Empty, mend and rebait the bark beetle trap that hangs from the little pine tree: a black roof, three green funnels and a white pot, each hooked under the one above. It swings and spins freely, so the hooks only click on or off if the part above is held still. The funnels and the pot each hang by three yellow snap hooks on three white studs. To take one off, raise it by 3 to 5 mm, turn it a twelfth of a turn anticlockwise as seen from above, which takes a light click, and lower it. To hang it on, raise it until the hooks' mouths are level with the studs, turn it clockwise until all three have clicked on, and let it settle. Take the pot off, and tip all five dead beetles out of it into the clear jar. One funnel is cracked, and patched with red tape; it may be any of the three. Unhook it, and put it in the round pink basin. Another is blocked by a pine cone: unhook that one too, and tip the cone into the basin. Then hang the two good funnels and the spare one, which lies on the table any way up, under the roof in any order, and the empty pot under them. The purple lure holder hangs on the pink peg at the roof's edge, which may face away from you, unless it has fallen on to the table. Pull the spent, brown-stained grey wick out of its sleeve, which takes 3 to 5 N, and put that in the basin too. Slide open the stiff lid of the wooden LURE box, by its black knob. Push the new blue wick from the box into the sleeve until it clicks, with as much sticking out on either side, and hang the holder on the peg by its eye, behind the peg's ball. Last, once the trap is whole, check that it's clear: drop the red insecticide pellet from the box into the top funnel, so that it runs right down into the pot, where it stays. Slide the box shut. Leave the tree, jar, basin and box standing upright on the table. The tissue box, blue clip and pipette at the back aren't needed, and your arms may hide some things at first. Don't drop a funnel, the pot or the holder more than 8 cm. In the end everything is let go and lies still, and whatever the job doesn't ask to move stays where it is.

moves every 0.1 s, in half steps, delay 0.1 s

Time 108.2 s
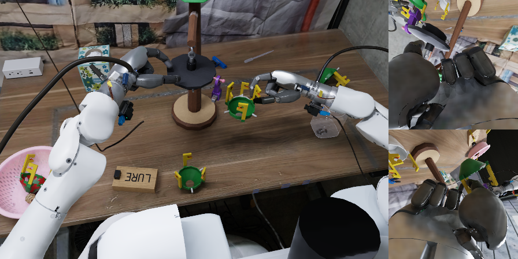C551 R540678425417548471534502406008e636663338 L485643413568567529461500592040e418659284

R483494548 L499488514
R485498538502496500495
R488498530
R491498527
R492498519
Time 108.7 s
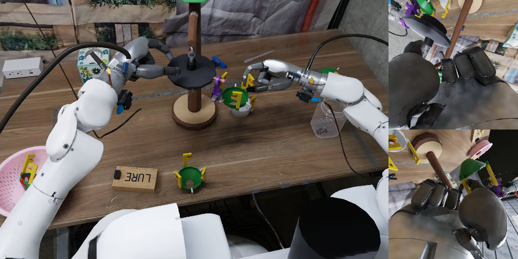C551 R537678435418548468537502407008e627665349 L485641415568568527463500593040e416657290

R493500515500498500495
R494500513
R493500515
R493498515500498500495
R496500509
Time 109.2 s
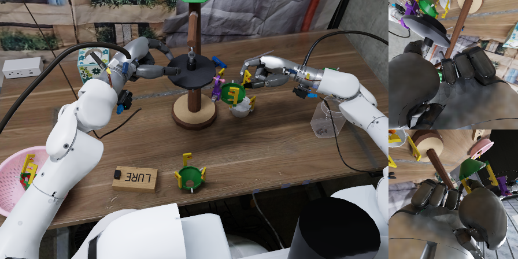C551 R535678439418548467538502408008e624665353 L485641416568568527463500593040e416657290

R499498506
hold
hold
hold
L517504507
L532510514502502502500
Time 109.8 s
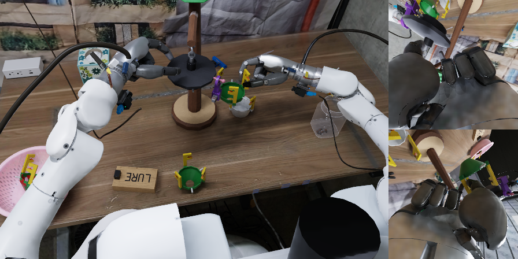C551 R534678440419548467539502408008e622664354 L485641416568568528462500593040e416657291

L529508507
L528506505
L525506507
L528506505500504500500
L524504504
